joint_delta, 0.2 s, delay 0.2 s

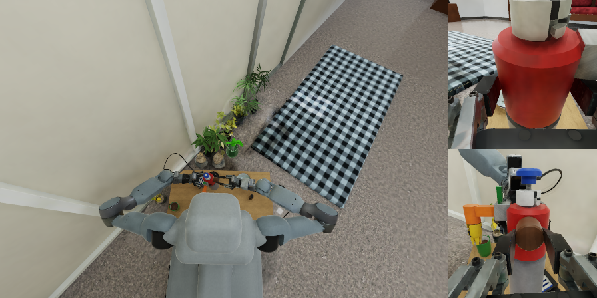R joints -31 23 -44 115 42 18 -25, 312 10 404, 17 97 -19, 98 -16 7, 33. L joints 37 -26 36 -96 -53 -27 51, 322 52 368, 1 -99 -11, -100 -2 3, 68. Camera -4 -20 1557, 42 -1 -91, 2 -100 2

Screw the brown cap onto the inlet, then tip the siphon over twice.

R465506535496829315443493 L500500500500500500500459
